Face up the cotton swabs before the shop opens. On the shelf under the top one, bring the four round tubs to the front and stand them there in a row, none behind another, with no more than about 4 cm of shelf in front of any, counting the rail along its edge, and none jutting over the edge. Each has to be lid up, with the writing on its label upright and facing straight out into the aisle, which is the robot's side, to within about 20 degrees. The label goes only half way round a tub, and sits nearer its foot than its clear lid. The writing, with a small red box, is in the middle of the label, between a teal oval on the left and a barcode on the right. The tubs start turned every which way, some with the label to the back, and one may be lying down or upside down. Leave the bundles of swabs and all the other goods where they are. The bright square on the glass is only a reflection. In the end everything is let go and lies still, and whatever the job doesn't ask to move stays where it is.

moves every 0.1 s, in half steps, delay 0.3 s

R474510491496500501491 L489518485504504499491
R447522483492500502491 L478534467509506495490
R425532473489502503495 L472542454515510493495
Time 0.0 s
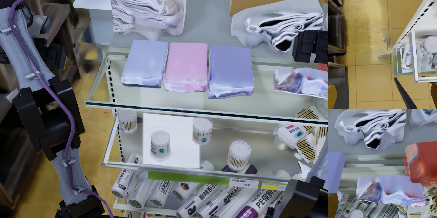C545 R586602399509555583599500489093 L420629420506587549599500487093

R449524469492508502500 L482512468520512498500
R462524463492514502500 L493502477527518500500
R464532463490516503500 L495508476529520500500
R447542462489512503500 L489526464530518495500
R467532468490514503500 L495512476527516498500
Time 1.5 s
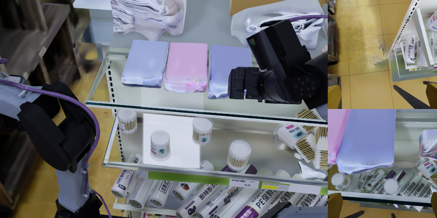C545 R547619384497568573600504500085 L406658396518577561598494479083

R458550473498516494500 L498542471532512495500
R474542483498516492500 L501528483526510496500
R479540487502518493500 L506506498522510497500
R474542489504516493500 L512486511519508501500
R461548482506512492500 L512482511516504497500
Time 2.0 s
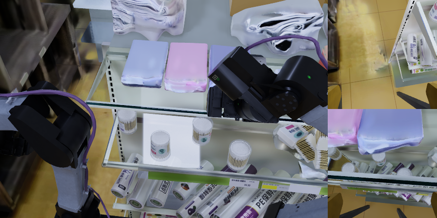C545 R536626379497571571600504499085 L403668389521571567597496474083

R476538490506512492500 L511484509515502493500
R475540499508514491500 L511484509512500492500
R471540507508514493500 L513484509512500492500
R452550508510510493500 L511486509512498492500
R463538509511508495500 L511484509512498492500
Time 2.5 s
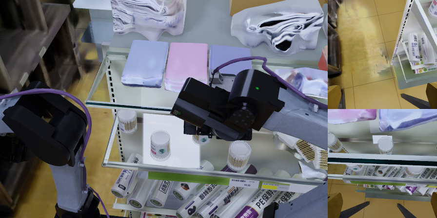C545 R527635376501572569600503496084 L403668389521570568596500471083

R460538512511508497500 L513486509512498492500
R457538515514508498500 L513484509512500490500
R448548516513506496500 L515484508512500490500
R460544512513504494500 L513484509512498490500
R468534512513504496500 L515484508512498490500
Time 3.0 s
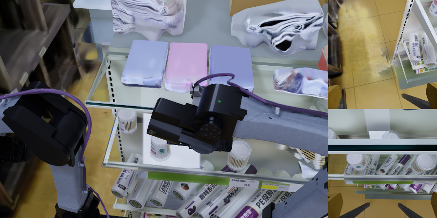C545 R517644377505571570600501492084 L403668389521570568596501470083

R474526510513504496500 L513484509512498490500
R476526509513504494500 L515484508512498490500
R481528508512504492500 L515484508512498490500
R488522508512502492500 L513484509512498490500
R493516506512502492500 L513484509512498490500
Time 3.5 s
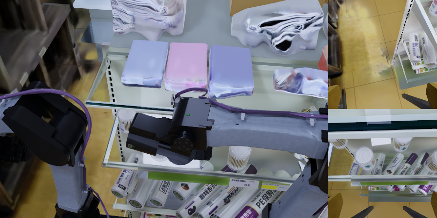C545 R509652378505570571600502491084 L403668389521570568596501470083

R495514506510502493500 L515484508512498490500
R495514506510502491500 L515484508512498490500
R497516505510502491500 L515484508512498490500
R498516507510502491500 L515484508512498490500
R502512506510502491500 L515484508512498490500
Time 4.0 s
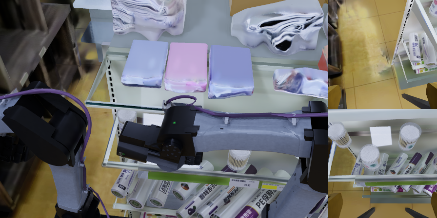C545 R504656378505569572599503490084 L403668389521570568596501470083

R506508505510502491500 L512486507510500491500
R510504505509502489500 L511488503508500491500
R512504505509502489500 L511492501504500493500
R512504505509502489500 L510494499502500493500
R512504505509502489500 L510496499500500494500
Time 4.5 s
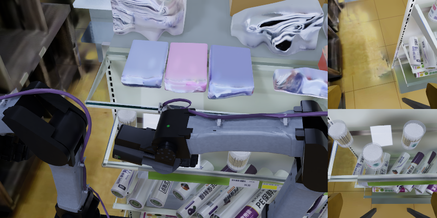C545 R503658378505568573599503490084 L403667390521567571596501471083

R512504505509502489500 L510496499500500494500
R512504505509500487500 L510496499500500494500
R512504505509500487500 L510496499500500494500
R512504505509500487500 L510496499500500494500
R513504502509500487500 L510496499500500494500
R513504502509500487500 L510496497
R513504502509500487500 L508498498
R514504504509500487500 L504498499
R514504504509502487500
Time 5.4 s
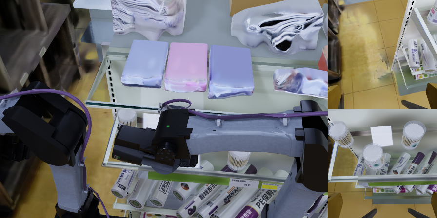C545 R502657378505568573599504490084 L404666390522566572596499471083

R512504505507502489500
R511502503505502490500
R511500503505500490500
R511500503503500491500
R511500503503500491500
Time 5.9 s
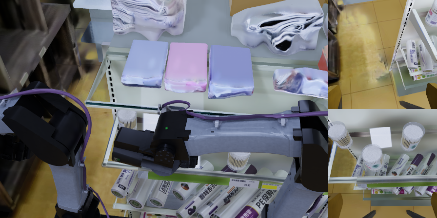C545 R503658378506567574599503490084 L405666390523565572596498471083

R511500503503500491500
R511502503505500490500
R511502501505500490500
R511502501503500491500
R511502501503500491500
R511502501503500491500
R504532501504504493507
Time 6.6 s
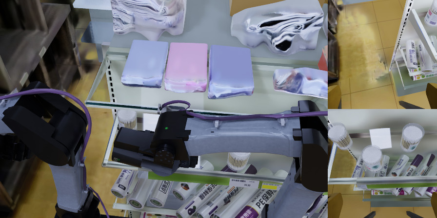C545 R503658379506566575599502490084 L405666390523565572596498471083

R501562502505506490507
R494582502508508491500
R486586510509510495500
R479578521511512503500
R479570527510512505500
R478562546510514505500
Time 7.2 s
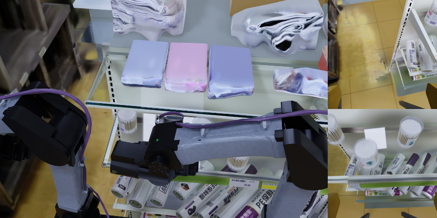C545 R503668378512566575599496487090 L405666390523565572596498471083

R481554560507514504500
R483546570507516504500
R485528553507510502500
R478516544507506502500
R473504542507502502500
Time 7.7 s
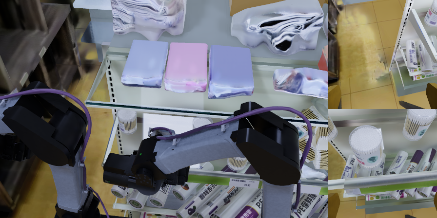C545 R499684386519564575598497478091 L405666390523565572596498471083

R472500544507504502500
R480500544506504500500
R484500536506502498500
R486498531506502498500
R486498529506502498500
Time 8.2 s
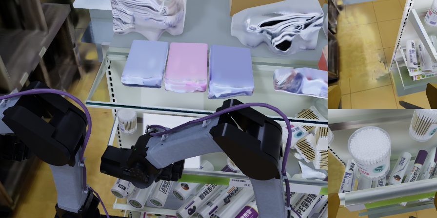C545 R496688392520563575597499475091 L405666390523565572596498471083

R486498529506502498500
R488498529506502498500
R490496528
R490494524
R493492519
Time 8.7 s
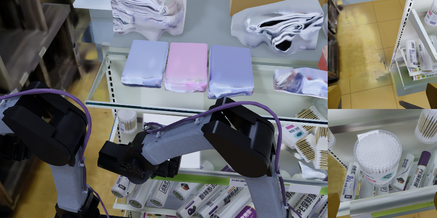C545 R495690395521563575596499473091 L405666390523565572596498471083

R494492514
R496492514
R496492514
R496492514
R496492514
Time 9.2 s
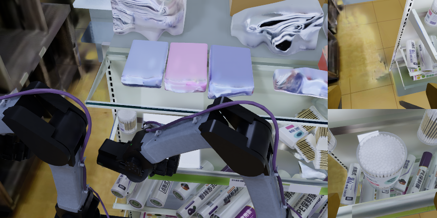C545 R494690397521563575596499473091 L405666390523565572596498471083

R496492514
R497494511
R498494509
R498494509
R500496506
R500496506
R500496506
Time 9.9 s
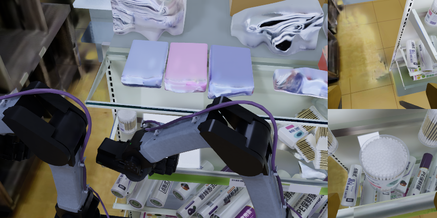C545 R494690397521562576596499473091 L405666390523565572596498471083

R499498504
R499498504
R501498504
R501498504
R501496504
R499496504
R499496504
R499496504
R501496504
R501498504
R501498504
R501498504
R507506523
R512512538
R514516548
R513520542
R511524530
R510526518497496497500
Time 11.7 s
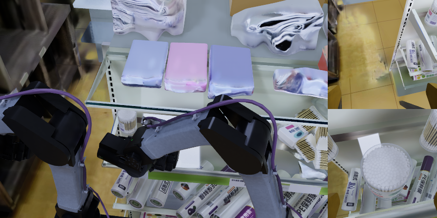C545 R494689402522561576596500472091 L405666390523565572596498471083

R510526512497496497500
R509524510495498497500
R509524510495498497500
R511526509495498497500
R509526510
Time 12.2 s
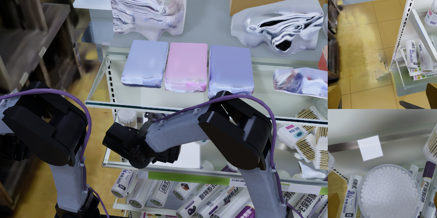C545 R496690409522560577596500472091 L405666390523565572596498471083

R507524504495498497500
R508524500493498498500
R507522494493498498500
R507518494494498500500
R504518493494498500500
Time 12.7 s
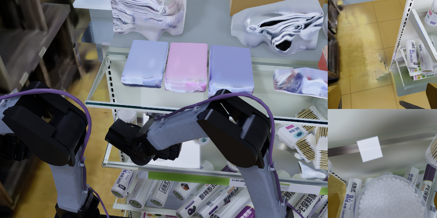C545 R497692411523559577596499472091 L405666390523565572596498471083

R506520492494498500500
R506520492494498500500
R506520492494498500500
R506520492494498500500
R506520492494498500500
R504516493494498500500
R503514495
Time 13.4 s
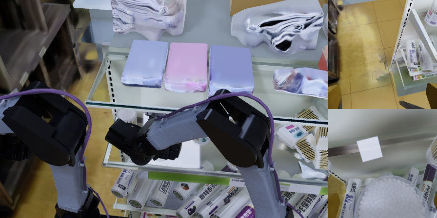C545 R497692411523559577596499472091 L405666390523565572596498471083

R503514495
R503514495
R502514493
R502514493
R502512493
R503512495
R503510495
R501510496
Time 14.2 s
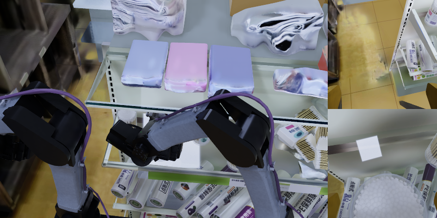C545 R497693411523560577596498472091 L405666390523565572596498471083

R501510496
R501510496
R501508496
R501510496
R501510496
R501510496
R501510496496498501460
R501510496496498501460
R501508496496500501477
R501506496496500501490
R501506496496500501490
R501506496496500501490
R501506496 L521480508498496492500
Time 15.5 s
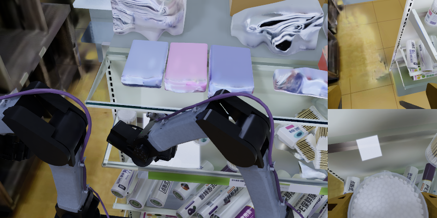C545 R497693411523560577596498473059 L405666390523565572596498471083

R501506496 L542460514495490485500
R501506496 L561440521495486476500
R501506496 L554450519496488480500
R500498492 L558450518494486475500
R501492489499498502490 L562452519493484469500
R500486485 L571440522494484466500
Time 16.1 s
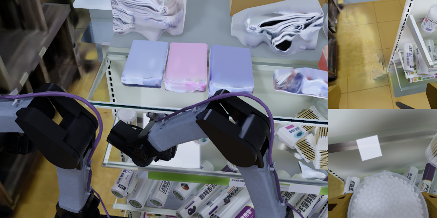C545 R497693411523560577596498473059 L410659392522565572597495475083

R500486485 L557452516496486472500
R506478477499496504490 L558452514495484470500
R510472470502494506490 L562452513492484467500
R509466462502492508490 L572440516494484466500
R500466471504492507490 L556452512496486474500
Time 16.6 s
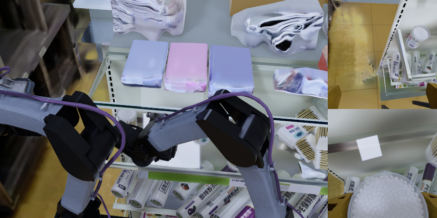C545 R497693411523560577596498473059 L419651395525565572597483482083

R502456460508488512490 L557452510496484472500
R512444448513486517490 L561452509492484467500
R520434433517482520490 L572442510492484467500
R504436457517486520490 L554454507494486475500
R505436463518486526490 L555458502494484473500
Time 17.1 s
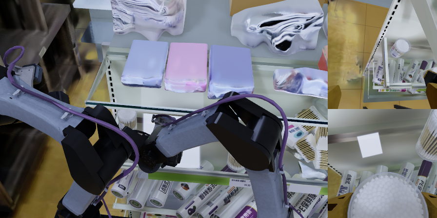C545 R502693404520562576597498477059 L430642397529563572594469490083

R514444458519484528490 L555458502493482469500
R530446441519480528490 L567450501494484466500
R514444456518484526490 L552458501494484475500
R512438465518484532490 L551460497494484473500
R523438466517484535490 L551462497493484469500
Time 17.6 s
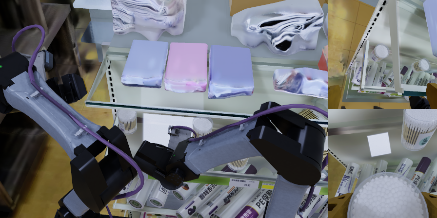C545 R511688390505560580599507488059 L443632398535560572588452497083

R542436458515482537490 L557458495493482469500
R539422463515482542490 L558456493493482469500
R536416468514482540490 L552458493495480470500
R541420471512484534490 L539462499496478472500
R540422473510484526490 L530468501496478474500
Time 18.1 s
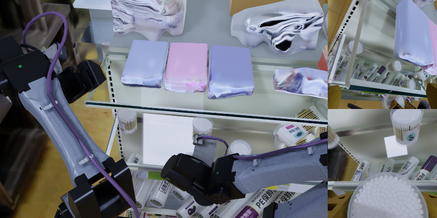C545 R519681382488556582597524498059 L456625395543556571577436503083

R537422476507484523490 L523472508498478473500
R533418479506484521490 L519474509498478473500
R523428485505488515490 L510480514502480480500
R511410488506490519490 L507484517502480480500
R503394491508488525490 L507486517502480479500
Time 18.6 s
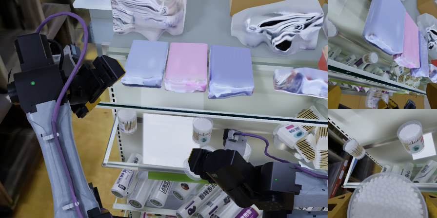C545 R527666376466545583587548510059 L470619388553550569561421511083

R503374491510488533490 L514482512503482476500
R504388493509492531490 L507480517507482481500
R496388493509492531490 L504478520506482479500
R490386495507492531490 L503476522508480477500
R487372498507492536490 L510476518509482474500
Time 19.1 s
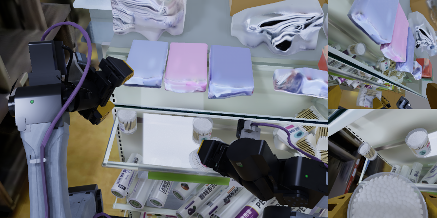C545 R530655374458542581582555514059 L476619385558546567548414517083

R487384500508494533490 L507474517510484478500
R480390502506496534490 L502468520511482476500
R474388504507496536490 L499466525511480474500
R467370510506498542490 L504468520510482470500
R476378509508500541490 L505466517513484475500
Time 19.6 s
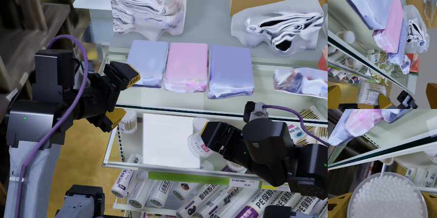C545 R528640374450536579574565517059 L480618381564540565534409523083

R473374521511502549490 L502464520512482471500
R469372530514506554490 L500460521511480467500
R462360541516508560490 L500458521510480464500
R468372526516504554490 L498458521514482469500
R466370533522506560490 L500454521512482463500
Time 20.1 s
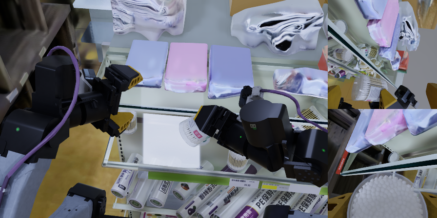C545 R523630377449533579568571514059 L483618378569534564521406527083

R468368539527510567490 L499450519509482455500
R473376535525510561490 L501452516511484459500
R467390529528512565490 L494452523514482469500
R467402521528514565490 L492454528516482476500
R477412515527516561490 L488458531516480483500
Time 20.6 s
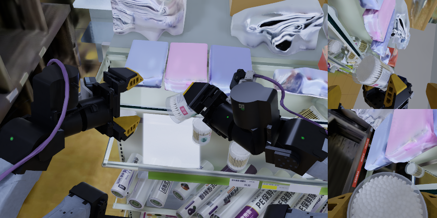C545 R515621385448520583555582514059 L486618376574525563505405532083

R483420505523516556490 L490462528516484485500
R493422496522516552490 L489462526517484487500
R498424492521514550490 L492462523517486487500
R502426493518514547490 L497462518517490487500
R507432494515514543490 L497462518517490487500
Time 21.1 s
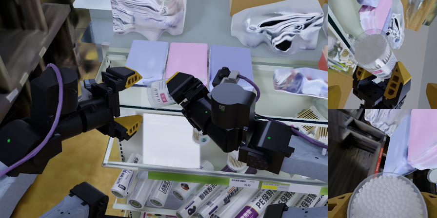C545 R506620389450506586542589517059 L485617377572522566500405532083

R506438492514512540490 L494462521517488487500
R506442492512512538490 L492462523517486487500
R506448492511510536490 L492462523517488488500
R510448493510510533490 L492462523517488488500
R517450493509508531490 L494462521517488488500
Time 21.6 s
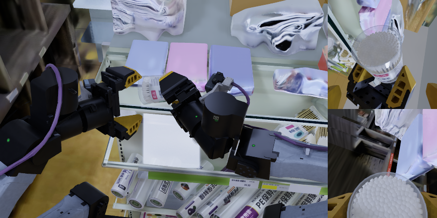C545 R502618388453497588533592521059 L486617376573522564500405533083

R519448494508506527490 L498462515517494488500
R519452494508504525490 L498462515517492488500
R517456493506504521490 L497462518517492488500
R517456493506504521490 L497462518517490488500
R517456493506504521490 L495462518517490488500
